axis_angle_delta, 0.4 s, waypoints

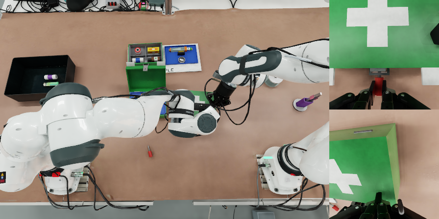R 252 -209 88, -42 32 -85, -23 -94 -25, 0. L 183 -124 38, 27 -3 -96, -10 -100 0, 15. Camera -99 25 1034, 35 1 -94, 0 -100 -1

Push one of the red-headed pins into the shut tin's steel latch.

right position: 0.1 -0.5 -2.5; rotation: -0.54 -0.66 0.52 2.5; gripper: 0.0
left position: 1.1 -0.1 -0.1; rotation: 0.15 0.65 0.75 0.5; gripper: 0.0
